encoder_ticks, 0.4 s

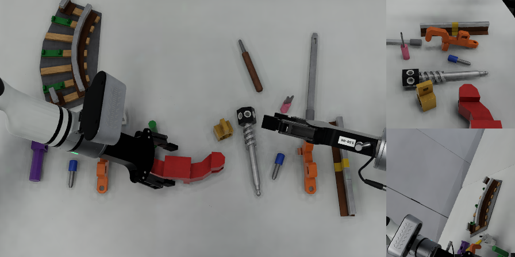R joints 14 82 51 65 -21 56 -65, 344 -110 197, 37 90 -25, 40 -40 -83, 58. L joints -47 -96 -32 -39 42 -56 111, 321 57 59, -6 -71 -70, -100 7 2, 57. Camera 110 14 790, 35 0 -93, 0 -100 0
2202,2986,2624,2785,1810,2680,1309,58,1512,960,1679,1608,2529,1412,3306,57

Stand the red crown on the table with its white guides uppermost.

2202,2986,2624,2785,1810,2680,1309,59,1502,927,1679,1649,2529,1412,3321,56
